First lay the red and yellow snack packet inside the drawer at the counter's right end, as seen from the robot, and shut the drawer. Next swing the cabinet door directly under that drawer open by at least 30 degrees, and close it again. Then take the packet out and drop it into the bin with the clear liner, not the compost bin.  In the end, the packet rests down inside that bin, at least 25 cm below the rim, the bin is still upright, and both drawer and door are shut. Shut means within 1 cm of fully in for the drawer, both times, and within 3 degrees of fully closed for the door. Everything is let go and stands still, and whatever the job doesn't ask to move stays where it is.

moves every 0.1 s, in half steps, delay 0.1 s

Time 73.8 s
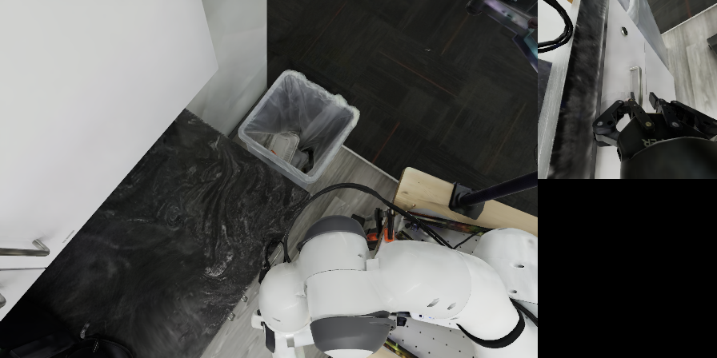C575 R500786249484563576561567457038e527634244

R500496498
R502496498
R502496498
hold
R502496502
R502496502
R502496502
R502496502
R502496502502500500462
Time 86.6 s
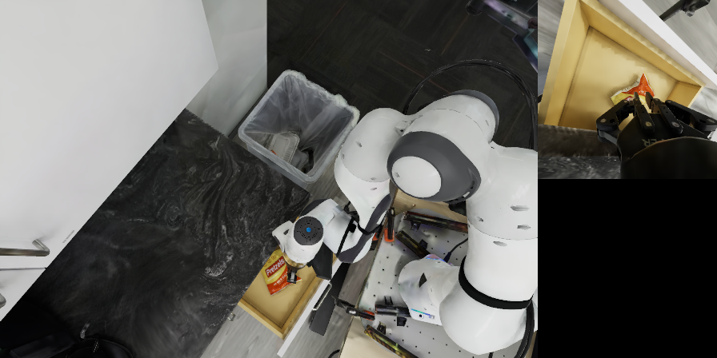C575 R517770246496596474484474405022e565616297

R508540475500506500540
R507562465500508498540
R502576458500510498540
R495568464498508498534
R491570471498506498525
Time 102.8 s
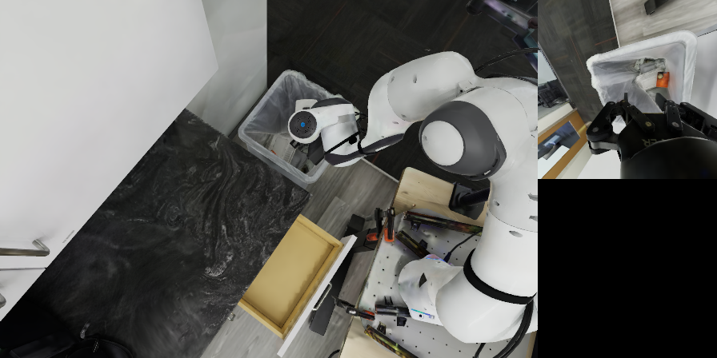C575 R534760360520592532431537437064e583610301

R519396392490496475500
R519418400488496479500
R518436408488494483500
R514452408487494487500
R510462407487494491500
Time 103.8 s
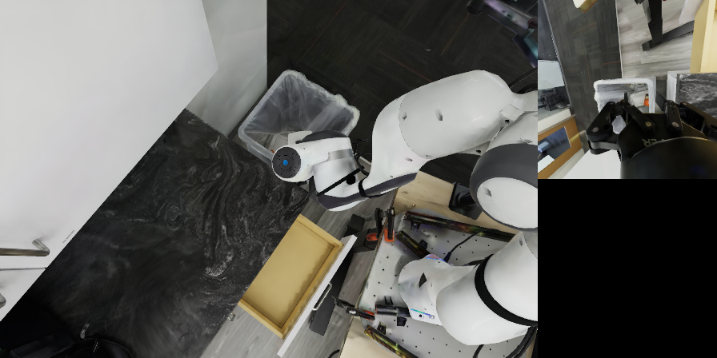C575 R537743324534591525441541431064e581590283

R486506407489496507500
R484510407489498509500
R484510407489500511500
R482510407489500511500
R480510407489500511500
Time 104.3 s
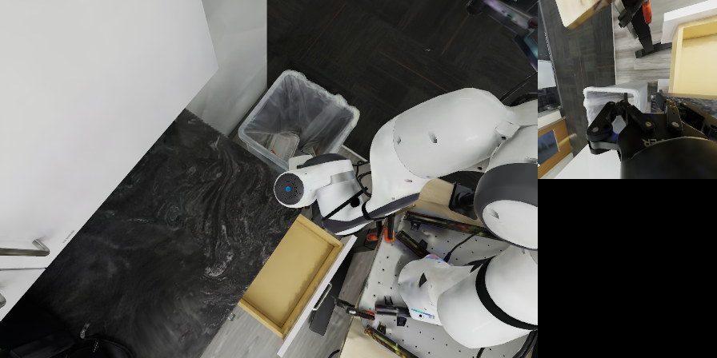C575 R538746304533592520443536426064e579588279

R478510408489500511500
R476510406489500511500
R476510406489500511500
R474510406489500511500
R474510408489500511500
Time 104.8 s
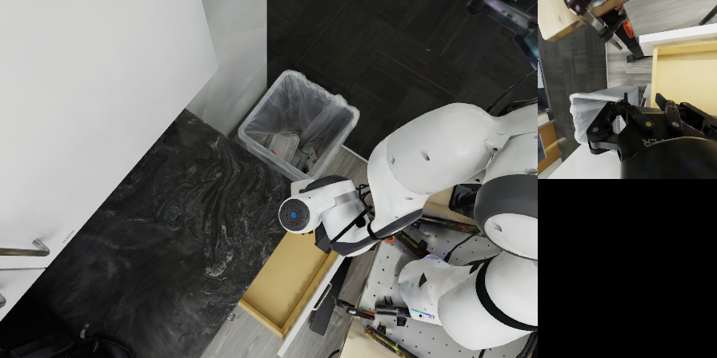C575 R538749287530594515444530423064e577587277

R472510408489500511500e476500484
R472512406489500511500e475504484
R471514404489500511500
R472514406489500511500
R472516406489500511500
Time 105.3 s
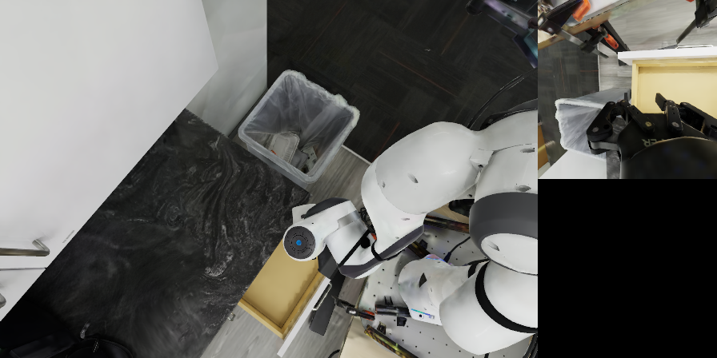C575 R538752269527596511445525420064e574587274

R470516406487500511500
R469518402487498511500
R467518401487498513500
R467516399487496513500
R467514397487496513500
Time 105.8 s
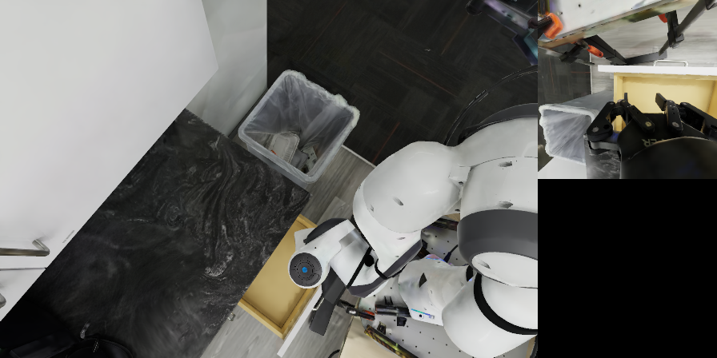C575 R538754252524597507446519418064e569589271

R467514397487496513500
R465512397487496515500
R467512395485496515500
R466510393485496515500
R468508392485494515500e453522472
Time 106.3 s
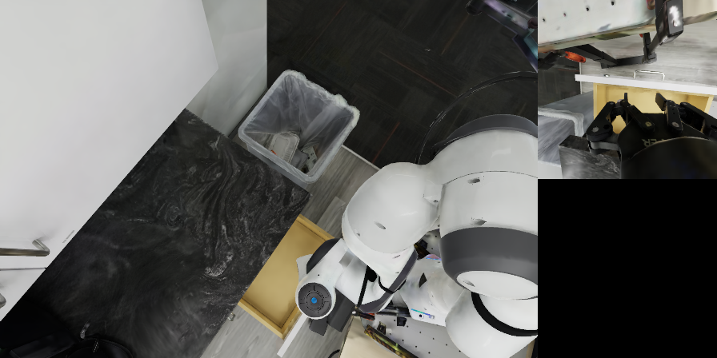C575 R538756232518598502449511414064e562591268

R468508392485494513500e453520468
R469508394487494513500
R467508395487494515500
R465508395487494515500
R463512395487496513500
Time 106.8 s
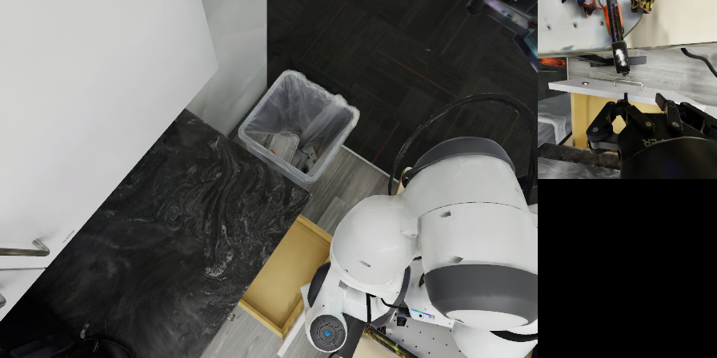C575 R538756214511599499455504411064e555594261

R463518395487496511500
R457536399489496509500
R455554404491498507500
R451576418494500505500
R450592432500502502500
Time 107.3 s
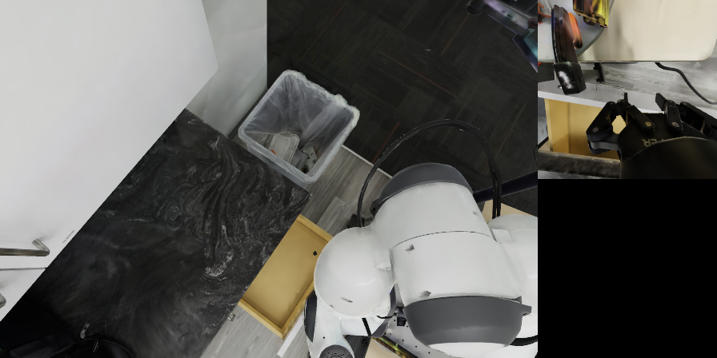C575 R536760199506600497459499409064e547600254

R443596449502506504500
R436594459505508506500
R426570478505510514500
R421548495506510520500
R415528512506510524500
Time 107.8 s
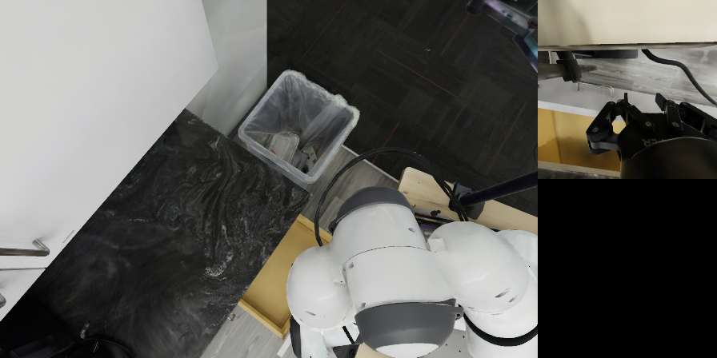C575 R529772194502600502457503410064e537611251

R412516524508508523500
R409512534512506523500
R397510543516504525500
R384508554520504526500
R379506559523502528500
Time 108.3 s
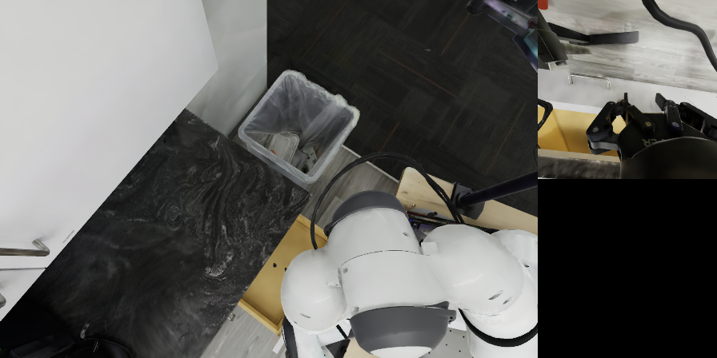C575 R519774199490599509453504412064e536612250

R377502561523502528500
R377500561523500528500
R381498559523500528500
R381498559523500528500
R385498556523502528500
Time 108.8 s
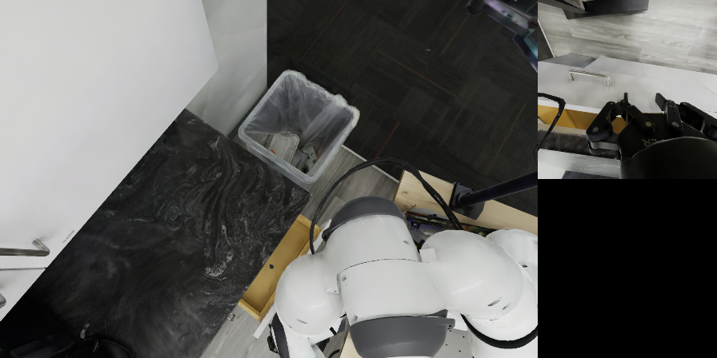C575 R502775211475594525452510413064e536613247

R386498554523502528500
R411502538516500523500
R419506533516500527500
R426510531515500529500
R432514528513500529500
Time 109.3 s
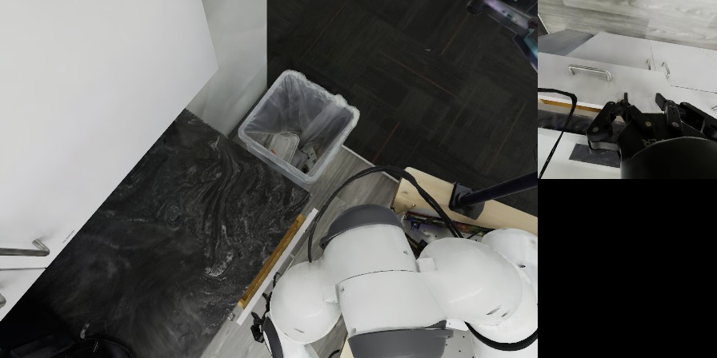C575 R490773219462586535450513414064e535613245

R445516519510500521500
R449516517508500519500
R451516514508500517500
R453516514506500518500e483538508
R455518512505500516500e483540514
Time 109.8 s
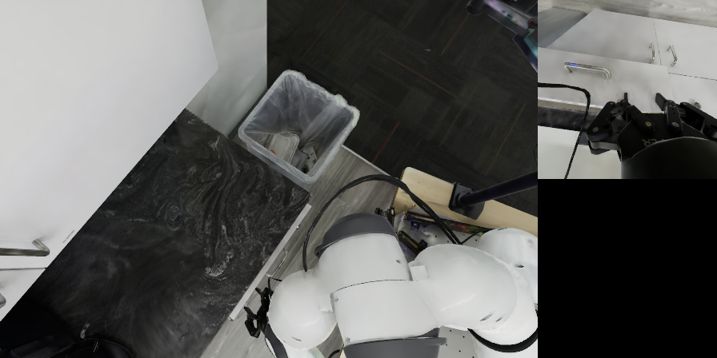C575 R484773223450577541448511415064e533616242

R457518512505500514500
R459518510505500514500
R461518510503500512500
R464518507503500510500e487542531
R470518503501500506500e489538531
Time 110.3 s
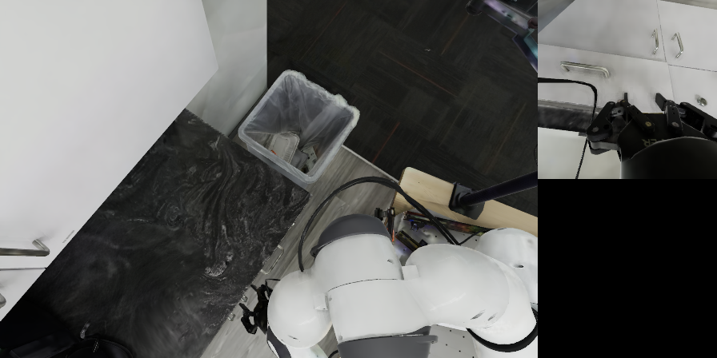C575 R480773226444571543448511415064e532618242

R476518502
R480518502
R480518502
R482518502
R484516501
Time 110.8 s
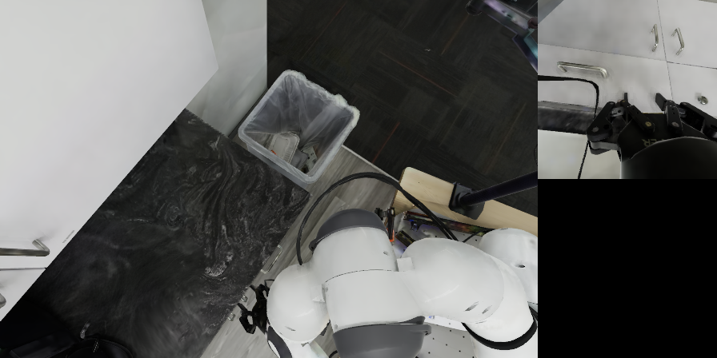C575 R478773226442570543448509415064e532620245

R488514501
R494510503
R496504502
R496500504
R496496504
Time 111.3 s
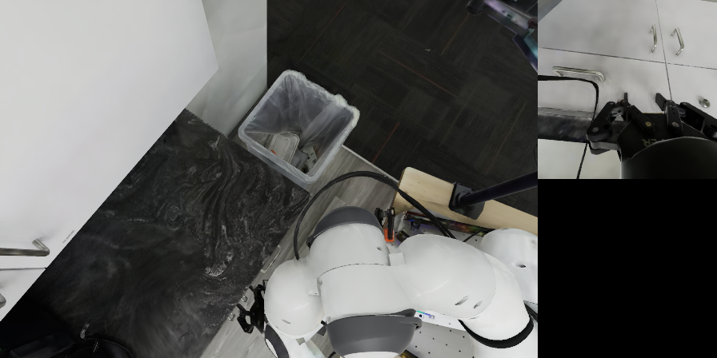C575 R477776225443570543447509416064e531623246

R496494504
R496494504
R496494504
R496494504
R496494504
R496494504
R496494504
R522486494497502492524
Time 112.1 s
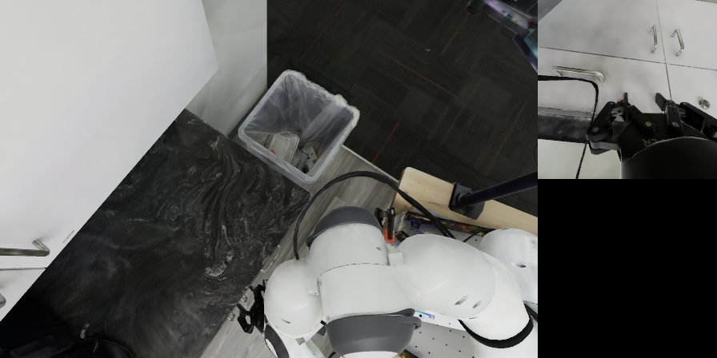C575 R477776225443570543447509415064e531623246

R549476484493502487524
R574464475488504477522
R602454469483504471513e537430531
R616430474481504464500e555402535
R627410481480504460500
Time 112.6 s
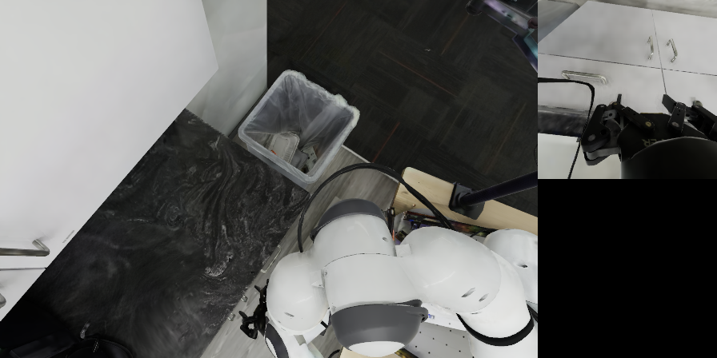C575 R484773221451578539447509415088e534618250

R632388492480506454500
R604406499485504465500
R606394501485504465500
R586424498490504475500
R570446496494504482500
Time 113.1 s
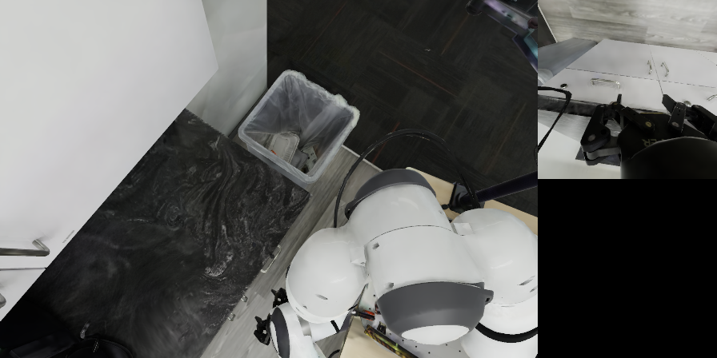C575 R498759220472591530448512415088e544603256

R552466497499502492500
R544482494499502494500
R539488490497504494500
R535488491497504494500
R528488494
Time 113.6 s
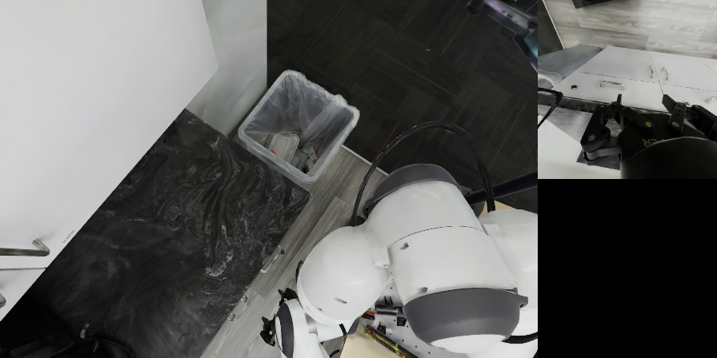C575 R502756221475592529448513416088e548598256

R516488497
R506490499
R500494498
hold
hold
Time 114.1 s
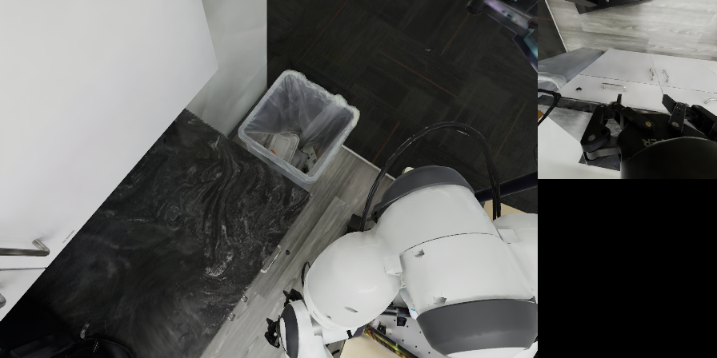C575 R505754220476592530448513416088e550595254

R500506500
R500506500
R500506500
R500506500
R500506500
R500506500
R500506500
R500506500
R498504498
R498504498
R496502498
R496500498
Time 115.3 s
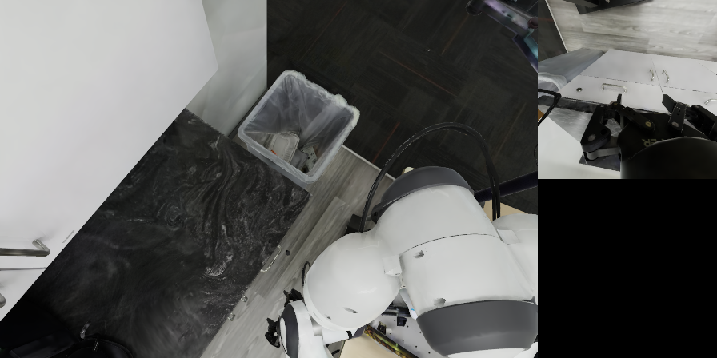C575 R505755220476593530448513416088e550596254

R494500499
hold
hold
hold
hold
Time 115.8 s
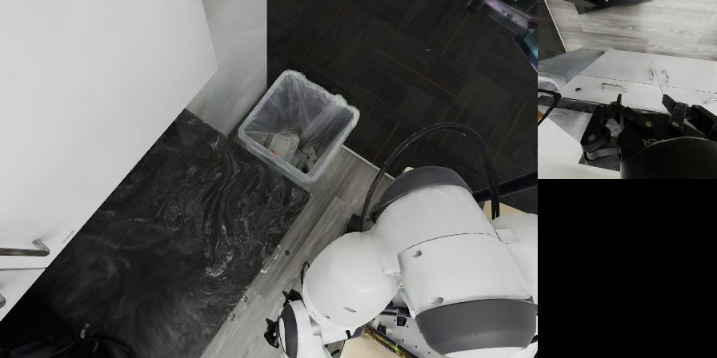C575 R504755220476593529447513416088e550596254

hold
hold
hold
hold
hold
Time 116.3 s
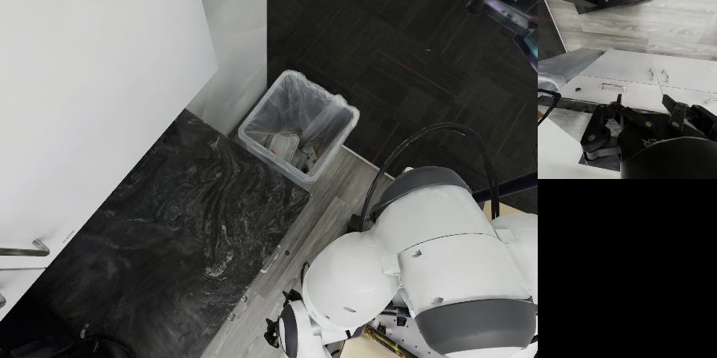C575 R504755220476593529447513416088e550596254

hold
hold
hold
hold
hold
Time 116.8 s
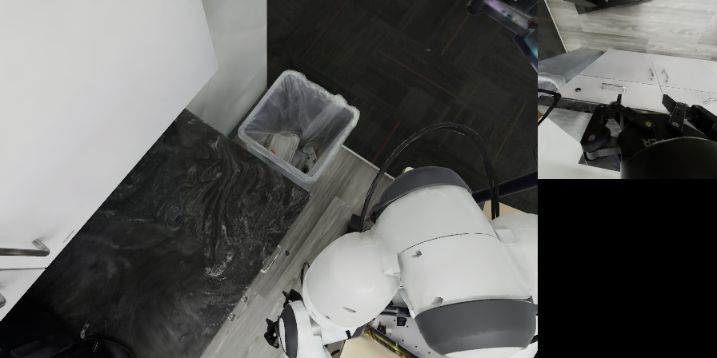C575 R504755220476593529448513416088e550596254

done
